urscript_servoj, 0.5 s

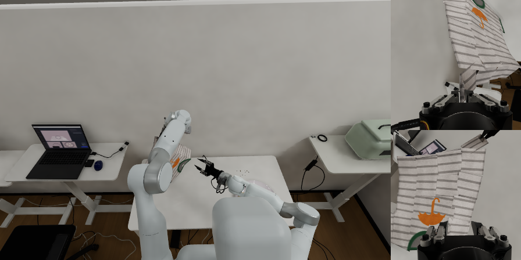R joints -6 50 -43 97 18 -6 1, 615 72 340, 65 75 -14, 61 -40 69, 45. L joints -81 -87 132 -65 -50 24 65, 666 288 535, 35 51 -78, -93 10 -35, 12. Camera -82 76 1356, 70 0 -72, -2 -100 -2
servoj([-0.1028, 0.8642, -0.7589, 1.6923, 0.3213, -0.1111, 0.0120]) # right
rq_move(127) # right
servoj([-1.4083, -1.5099, 2.3075, -1.1279, -0.8775, 0.4221, 1.1275]) # left
rq_move(222) # left

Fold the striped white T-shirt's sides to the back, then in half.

servoj([-0.0969, 1.0671, -0.7091, 1.3373, 0.3729, 0.1424, -0.0775]) # right
rq_move(126) # right
rq_move(255) # left
